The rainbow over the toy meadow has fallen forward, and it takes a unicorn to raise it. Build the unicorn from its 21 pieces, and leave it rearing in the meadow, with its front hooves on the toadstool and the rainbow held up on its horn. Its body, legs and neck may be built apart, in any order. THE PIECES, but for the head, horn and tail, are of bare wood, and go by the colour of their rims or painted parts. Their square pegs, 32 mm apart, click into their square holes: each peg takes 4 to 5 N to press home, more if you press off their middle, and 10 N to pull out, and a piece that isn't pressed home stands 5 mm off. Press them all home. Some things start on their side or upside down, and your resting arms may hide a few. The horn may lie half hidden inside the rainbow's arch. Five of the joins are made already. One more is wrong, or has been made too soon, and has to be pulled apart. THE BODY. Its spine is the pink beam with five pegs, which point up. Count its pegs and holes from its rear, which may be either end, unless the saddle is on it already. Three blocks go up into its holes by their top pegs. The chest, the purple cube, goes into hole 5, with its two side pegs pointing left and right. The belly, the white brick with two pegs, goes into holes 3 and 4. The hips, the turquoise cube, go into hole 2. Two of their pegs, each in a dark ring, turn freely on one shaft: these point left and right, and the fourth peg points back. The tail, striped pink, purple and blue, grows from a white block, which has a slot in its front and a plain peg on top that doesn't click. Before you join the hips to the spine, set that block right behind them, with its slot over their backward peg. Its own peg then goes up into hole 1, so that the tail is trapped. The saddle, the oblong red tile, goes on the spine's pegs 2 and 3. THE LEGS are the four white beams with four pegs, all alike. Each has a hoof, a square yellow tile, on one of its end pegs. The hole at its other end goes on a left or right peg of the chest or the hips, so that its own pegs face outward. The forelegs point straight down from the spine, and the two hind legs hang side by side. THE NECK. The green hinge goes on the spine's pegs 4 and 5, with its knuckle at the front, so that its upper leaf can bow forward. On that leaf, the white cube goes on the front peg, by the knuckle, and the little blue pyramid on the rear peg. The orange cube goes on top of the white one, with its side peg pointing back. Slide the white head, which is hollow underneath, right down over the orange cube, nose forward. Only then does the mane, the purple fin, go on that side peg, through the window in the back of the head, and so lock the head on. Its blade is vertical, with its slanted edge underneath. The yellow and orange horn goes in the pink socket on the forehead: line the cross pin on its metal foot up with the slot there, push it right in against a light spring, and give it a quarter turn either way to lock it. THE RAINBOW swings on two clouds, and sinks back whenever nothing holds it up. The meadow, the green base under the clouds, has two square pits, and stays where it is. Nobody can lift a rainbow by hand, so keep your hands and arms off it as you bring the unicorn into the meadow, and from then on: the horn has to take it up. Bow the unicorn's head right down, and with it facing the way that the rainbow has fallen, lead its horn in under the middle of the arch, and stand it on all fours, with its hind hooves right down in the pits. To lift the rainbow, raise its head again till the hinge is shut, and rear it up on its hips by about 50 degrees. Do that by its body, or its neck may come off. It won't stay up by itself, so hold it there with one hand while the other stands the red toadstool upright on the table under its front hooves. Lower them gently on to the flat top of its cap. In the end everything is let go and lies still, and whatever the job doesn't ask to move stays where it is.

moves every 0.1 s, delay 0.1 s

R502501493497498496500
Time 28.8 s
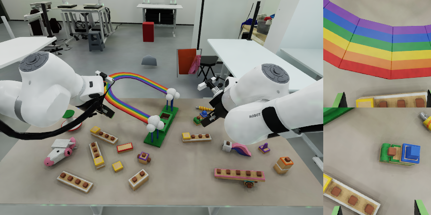C538 R554624385482585549577481561082e603509265 L447619387519585549585511449082e398510264

R504501486493497492500
R507499476488495486494
R508499470485494482494
R509501467484493480491
R509500470484493480500
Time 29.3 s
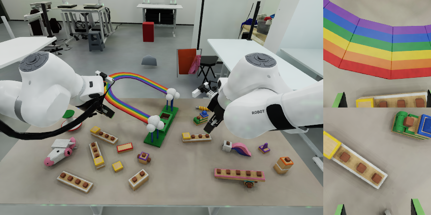C538 R557625374498595531566478572075e603510260 L447619387519585549585511449082e398510264

R510501470484494480492
R509500470484494481500
R508501469484493481493
R508500469484493481500
R508500469484493481492
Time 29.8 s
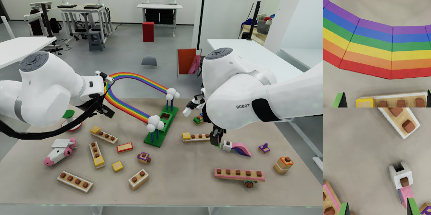C538 R562626357530595504548481586065e599510264 L447619387519585549585511449082e398510264

R507500470485493481500
R508500470485493480493
R507500470484493480500
R509501471485493481495
R510502472486493482500
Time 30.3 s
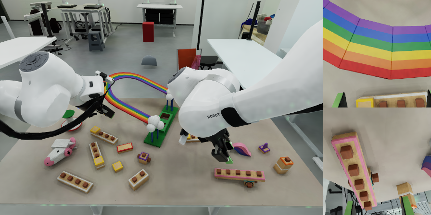C538 R566627341559579486532492594056e593511275 L447619387519585549585511449082e398510264

R511504482492496490500
R509507493497499497500
R507504502
R503502500
hold
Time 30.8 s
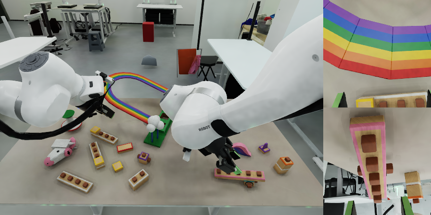C538 R571629333572567480526500597055e590512281 L447619387519585549585511449082e398510264

hold
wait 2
R513511496
R525522491
R529526491
R522520494
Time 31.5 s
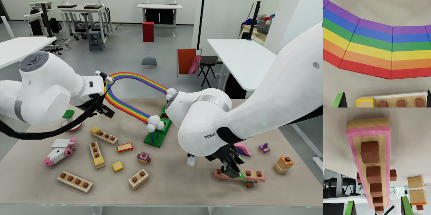C538 R577635331572566480526501597055e590512281 L447619387519585549585511449082e398510264

R511510498
R508508498
R503503499
R502501500
hold
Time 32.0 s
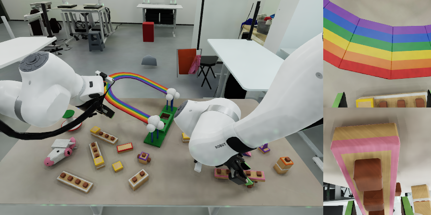C538 R582639330572567481526500597055e591512280 L447619387519585549585511449082e398510263

hold
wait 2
R500501500500500500460 L503488496500500500495
R500501500500500500460 L506476493500500500495
R500500500500500500460 L510456486500500500488
R500500500500500500460 L511447482499500500492
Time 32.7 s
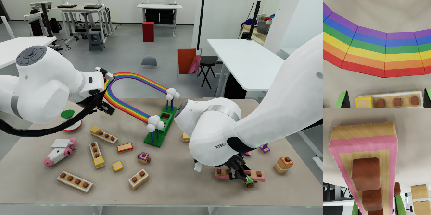C538 R582639330572567481526500597037e591512280 L449612385520584550585511448077e396511258

R500501500500500500467 L513442480499502501493
R500500500500500500468 L513443481498504502500
R500490500500500500468 L521461472496516507500
R500479500 L529477461493527511500
R486465503498504504490 L536493453492531511495
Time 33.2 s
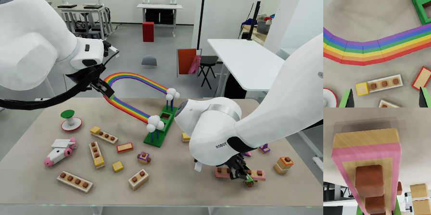C538 R582637330572567481525500597032e591511279 L457587372521588544574515434069e389514242

R471461506496508508490 L535496454493530511495
R453469512493513514490 L531506461494525509495
R445480514491515516490 L528511469495520508500
R440485516490516518490 L516515489497510504500
R440483515491516517490 L508514500
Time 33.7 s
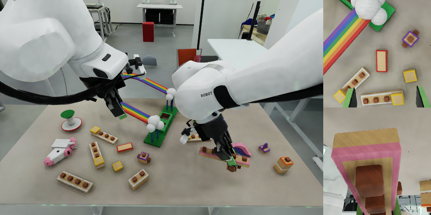C538 R565624334554577466540513591032e593511279 L473588353521595525535516408064e384514245

R439480515492516518490 L500507505
R440481514491515517490 L500503501
R440483515490515517490
R440482516491516518490
R440480516491516518490
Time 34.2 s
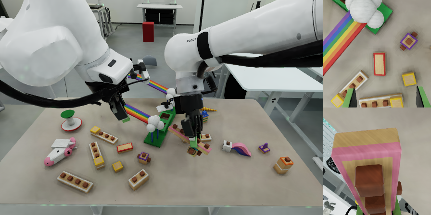C538 R534616343515581443555541573032e589516294 L475592353520595523534516407064e386513248

R440480515492515518490
R439482516491515518490
R439482516491516518490
R439481516491515518490
R439481516492515518490
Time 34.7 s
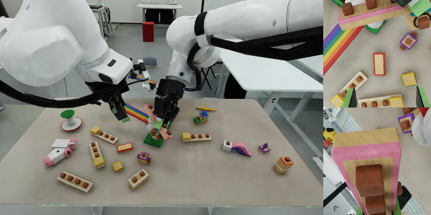C538 R500606353467567434553572545032e587522306 L475592353520595523534516407064e386513248

R451485512493512514490
R465487509495509510490
R483491503498504505490
R493495500
R499498498
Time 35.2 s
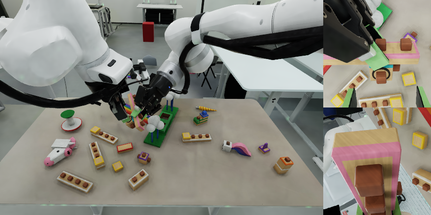C538 R482601358445553436545584531032e585525311 L475592353520595523534516407064e386513248

R499498498
R499498499
R499498499
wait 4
L505515504501501501490
L510531507502502501490
L511537510502502501491
L508529510
L503513506
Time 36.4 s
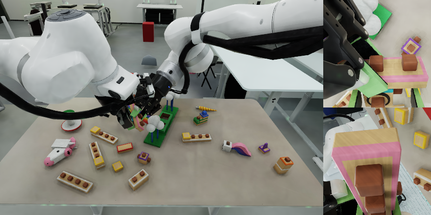C538 R482601358445553436545584531032e585525311 L478603355520595524531517407053e390512252

L503509504
L502504502
L501502502
hold
hold
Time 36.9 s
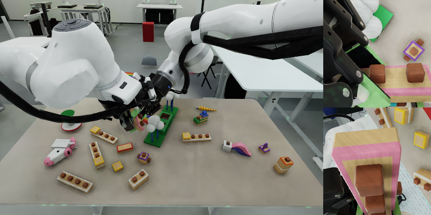C538 R482601358445553436545584531032e585525311 L478606356520595524531518407053e392511255

L500500501500500500460
L500500501500500500460
L501500501500500500460
L501500501500500500460
R504498501 L497502500500499500460
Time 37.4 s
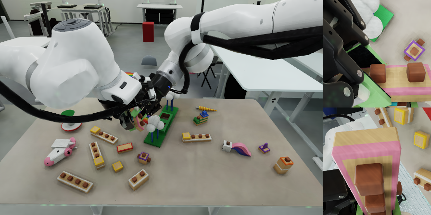C538 R482601358445553436545584531032e585525311 L478606357520595524531518407043e392511255

R507496501 L494504499500499500460
R510494501 L490506498
R512493501 L486509496
R512493501 L486510496
R512494502 L485511497498500502490
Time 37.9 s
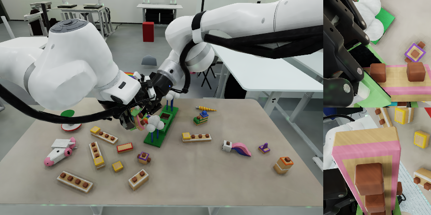C538 R482600358444553436545584531032e586524310 L479606357522594526532519407043e391511254

R512495502 L485511497498500503490
R511495502 L485511497498499503490
R505497501 L496502499
R496504498 L503497498
R498504500 L499501498
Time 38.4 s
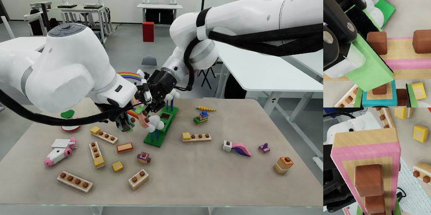C538 R486598358445553436545584530032e587524310 L475608356520595525532518407043e391511254

R502500502
R502499501
hold
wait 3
R507495507500501500490
R513490515500502500490
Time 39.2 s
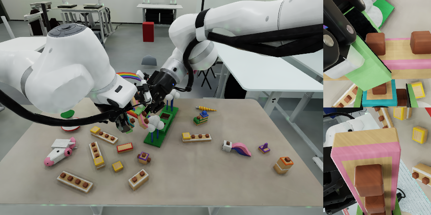C538 R485599359445553436545584531032e587524310 L475608356519595525532518407043e391511254

R521483536500506500490
R523481550499509500490
R524481558499510501490
R522481556499509501490
R521481556500509500490 L506502500501496502490
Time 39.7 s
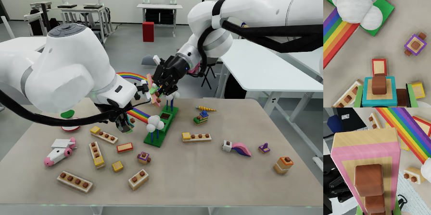C538 R497590381436553444549584524032e591527315 L475608356519595525532518407043e391511254

R521479555500509500490 L512505500502492504490
R517485544499507500490 L534504502504484508490
R507493521499503501490 L529501504503488506490
R503495515499502501490 L540499505504486508490
R501496510 L520499505503488504490
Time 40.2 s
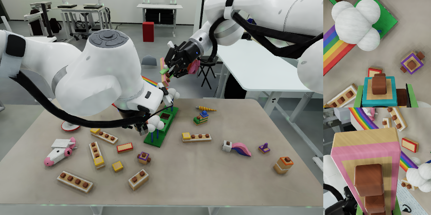C538 R505584401430553452551584518032e593533324 L486610355508595531544524414043e400510258

R503496507 L538499504508486505490
L525500504506490502490
R498500499 L538499506509487504490
L524500504505489502490
L538499505512488502490
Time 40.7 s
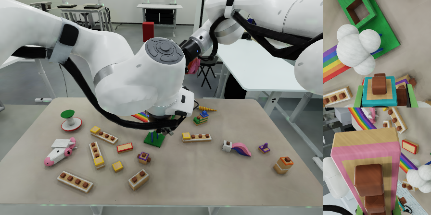C538 R505583404429553453551584517032e593535325 L502610357494591541562536430043e411511269

L524499504509491499490
L541499505515488500490
L548501507519485495490
L564502508525486491490
L553518504524490486490
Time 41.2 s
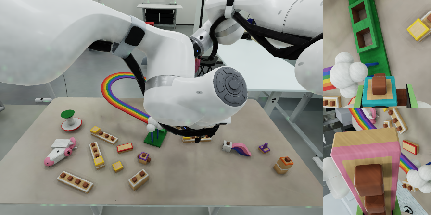C538 R505583404429553453551584517032e594535325 L519609359486580558575547453043e422515283

L539527509525492483490
L535538507522497480490
L536541505520500478490
L533536506517504475490
L531534505516506474490
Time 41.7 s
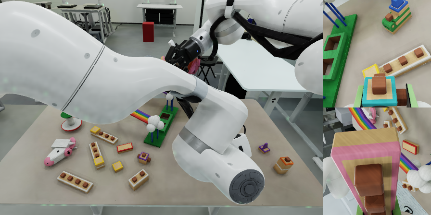C538 R505583404429552453551584517032e594535325 L543626360503551586594529479043e440527294

L528535503513507476490
L526534503512506479490
L517528503508504487490
L508521503504501495490
L503512502
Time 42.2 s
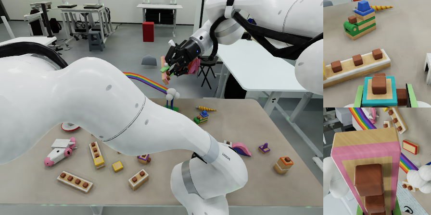C538 R505583404429552453551584517032e594535325 L554643361525530592596501473043e452539299

L503509502
L502506501
L502501501
L502500501
hold
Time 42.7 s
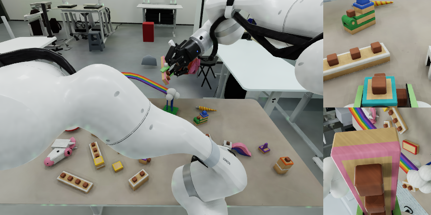C538 R505583404429552453551584517032e594535325 L554646362525529592597501474043e453541300

hold
hold
hold
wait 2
L500500500500500500522
L500499500500500500522
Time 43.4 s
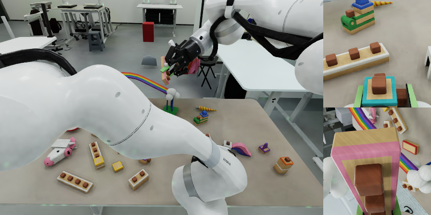C538 R505583404429552453551584517032e594535325 L555646362525529592596501474043e454541300

L500499500500500500522
L500500500500500500516
L497497490500500500508
L495494481
L490489468
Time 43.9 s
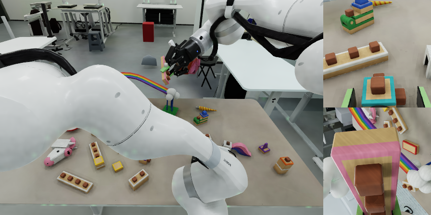C538 R505583404429552453551584517032e594535325 L555646360525529592596501473065e453541299

L488486463
L490492477
L495497494
L498502505
L500501502
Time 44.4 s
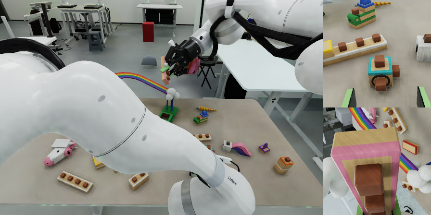C538 R505583404429552453551584517032e594535325 L551642348525528593596501474065e452536294

L501499498
hold
hold
hold
hold
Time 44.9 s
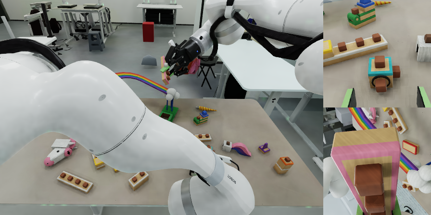C538 R505583404429552453551584517032e594534325 L551642349525529592596501474065e450535294

hold
L488494498497497499500
L476489496493493499500
R501507491497506497490 L458479493488488498495
R502515481494511494490 L447474492485485498495
R503527464489519490490 L439477490483483498500
R503534455486524487490 L438482489483483498500
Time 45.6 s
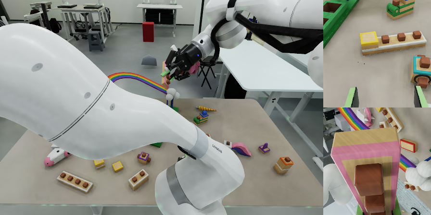C538 R506587399428554457558581504032e594528317 L533634346508545589600494494060e438524288

R504540451485526486490 L438493489484483498500
R504538452485526486490 L437498489484484497500
R504536454485526486490 L437501489483484497500
R504536454486526486490 L436500489483484497500
R503536453486526486490 L437499489484483498500
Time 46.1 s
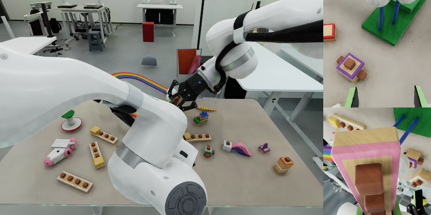C538 R509607374427564475567558453032e596514290 L500631341486570570596492527060e417512272

R503536454485526486490 L438501487484484498500
R504536454485526486490 L441502489484485498500
R504536455485526486490 L442503491485485497500
R504535454485526486490 L464508497491491498500
R503535454485525486490 L487511502497498499500
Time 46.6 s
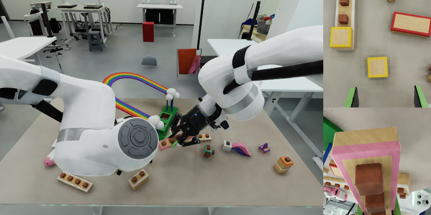C538 R512627350437577487544522413032e596510270 L469632336472586543584500555060e401510257

R502534460487522488490 L502509502
R502533466489519490490 L501503502
R500526483494511495490 L501498502
R498521495498503498490
R496514502
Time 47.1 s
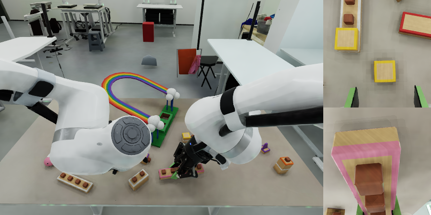C538 R514643333449585490517499401032e594510266 L468634337473587542583500555060e400510257

R497511502
R497503501
R497500501
R497499500
R497499501
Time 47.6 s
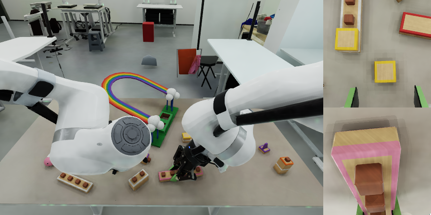C538 R514647333449585490517499401032e592510271 L467634337473586542583500555060e400510257

R497499501
R497499501
R498499500
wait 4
R500500500500500500522
R500500500500500500522
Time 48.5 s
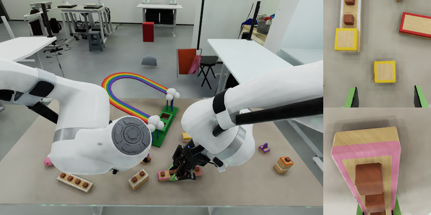C538 R513647333448585490517499401032e592510271 L467634337472586542583500555060e401510257

R500500500500500500522
R500500500500500500515
R505491501500500500505
R510483502
R519471502
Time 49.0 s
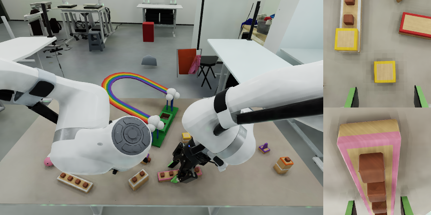C538 R514645334448585490517499401054e593510269 L467634337472586542583500555060e401510257

R524467501
R516479500
R506495499
R500506499
R500502502
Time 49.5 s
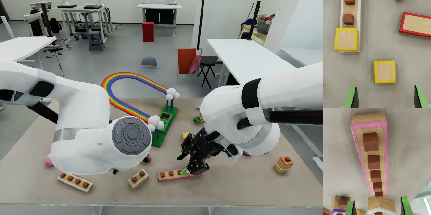C538 R520635334448585490517499401054e599510256 L467634337472586542583500555060e401510257

hold
hold
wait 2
L496513506
L491525513499501500500
L491531515
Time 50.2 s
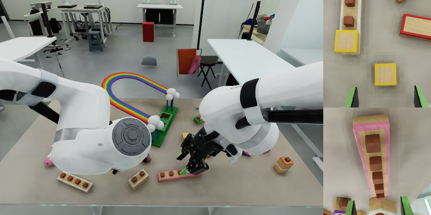C538 R520635335448585490517499401054e599510257 L466637338472586542584500555060e402510259

L493525513
L497514507
L498510504
L499505502
hold
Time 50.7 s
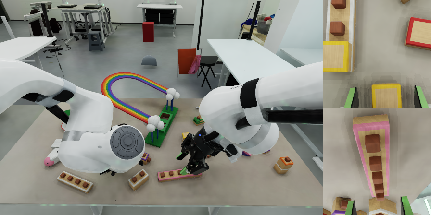C538 R520635335448585490517499401054e599510257 L463647343472587542584501555060e407510267

hold
hold
L501500499501500500460
L501500499501500500460
L500500499500500500460
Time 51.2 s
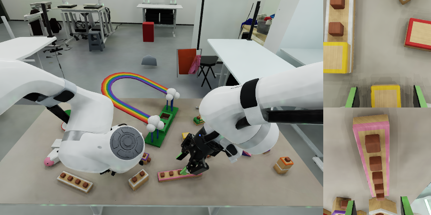C538 R520635335448585490517499401054e599510257 L463647343473587542584500555058e408510268

L499500500499500500460
L499500500500500500460
L501499500500500500468
L500500500500500500469
L500500500500500500469
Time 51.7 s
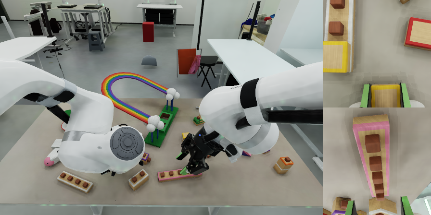C538 R520635335448585490517499401054e599510257 L463647343473587542584500554031e407510267

L500490500500500500469
L500480500
L490469492500493500490
L480467483500486500490
L467479470499477501490
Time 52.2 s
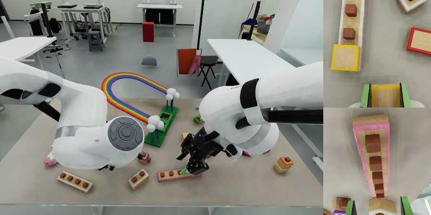C538 R520635335448585490517499401054e599510257 L461638341470586540580499561031e403510260

L461491465499470500490
L458500462499468500490
L460498463500469500490
L474501476500481500490
L490507490500493500490
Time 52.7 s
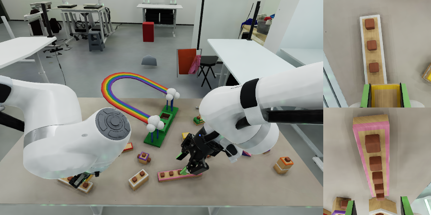C538 R520635335448585490517499401054e599510257 L441634324454587519539500592031e393513246

L500508499
L500504500
L501499501
hold
hold
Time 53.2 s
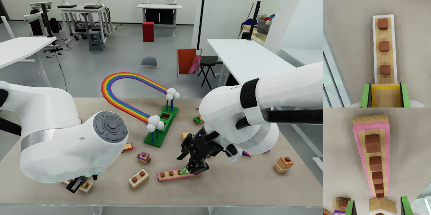C538 R520635335448585490517499401054e599510257 L440636323454587518535500593031e393513246

hold
L500505501
L500511501
L501512501
L501508501
L501503501
L501504501
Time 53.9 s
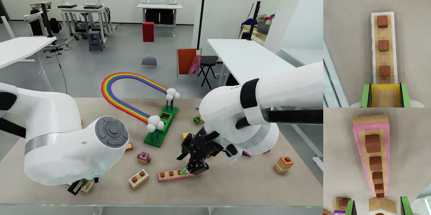C538 R520635335448585490517499401054e599510257 L440640323453587518535500594031e395512248

L501507501
L501508500
L501505500
L500505499
L500505499
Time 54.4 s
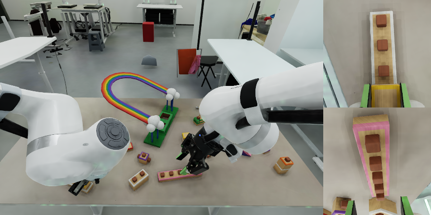C538 R520635335448585490517499401054e599510257 L440640323453586518536500593031e396512248

L500505499
L500505499
L500505499
L500505499
L500505499
L500505499
L500505499
L500505499
L500505499
L500505499
L500501499
L500497499
L500497499
L500498499
L501503499
L501505499
L501507499
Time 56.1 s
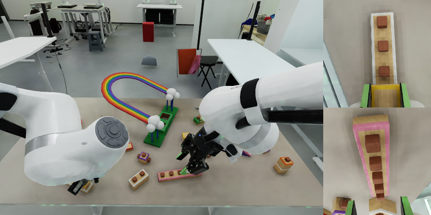C538 R520635335448585490517499401054e599510257 L440640323453586518535500594031e395512248

L501506500
L501504500
L501502501
hold
hold
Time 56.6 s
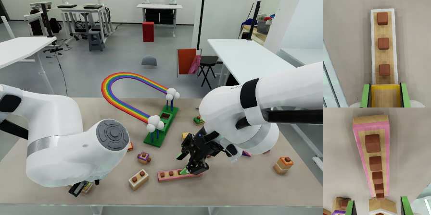C538 R520635335448585490517499401054e599510257 L440642323453587518535500594031e396512249

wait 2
L500503499
L499505499
L498507498499499501490
L497508498
L498506498
L499504499
